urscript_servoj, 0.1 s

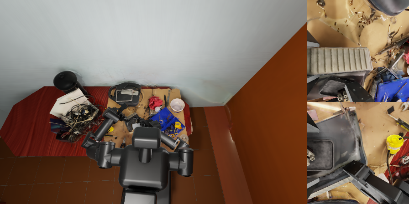R joints -20 -11 60 -95 41 28 47, 379 154 110, 29 62 -73, 83 21 51, 73. L joints -13 41 -23 -109 0 74 -61, 399 245 117, 9 -45 -89, -71 -65 26, 42. Camera -94 -47 1461, 46 3 -89, 8 -100 1
servoj([-0.3561, -0.1850, 1.0513, -1.6645, 0.7072, 0.4857, 0.8120]) # right
rq_move(81) # right
servoj([-0.2351, 0.7139, -0.4009, -1.9089, 0.0071, 1.2894, -1.0673]) # left
rq_move(154) # left

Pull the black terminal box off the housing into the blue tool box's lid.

servoj([-0.3832, -0.1817, 1.0810, -1.6368, 0.6667, 0.4924, 0.7799]) # right
rq_move(83) # right
servoj([-0.2368, 0.7126, -0.4081, -1.9006, 0.0055, 1.2935, -1.0675]) # left
rq_move(255) # left
